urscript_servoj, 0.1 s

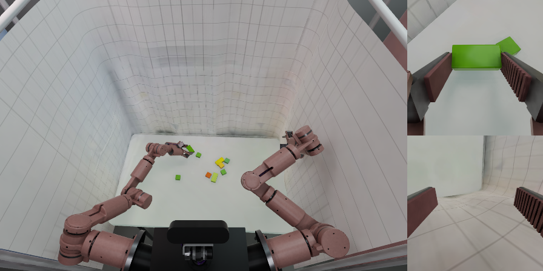R joints -157 -124 -3 -106 101 -90 36, 474 -411 332, 55 2 -83, 83 -2 55, 81. L joints -134 -110 88 -49 -16 55 37, 622 86 47, 39 -55 -74, -82 -57 -2, 56. Camera -132 -23 1340, 55 1 -83, 0 -100 -1
servoj([-2.7458, -2.1698, -0.0485, -1.8535, 1.7633, -1.5647, 0.6276]) # right
rq_move(0) # right
servoj([-2.3467, -1.9211, 1.5423, -0.8616, -0.2795, 0.9521, 0.6514]) # left
rq_move(80) # left

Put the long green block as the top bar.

servoj([-2.3791, -1.9183, 1.4926, -0.8074, -0.3013, 0.9250, 0.6909]) # left
rq_move(115) # left
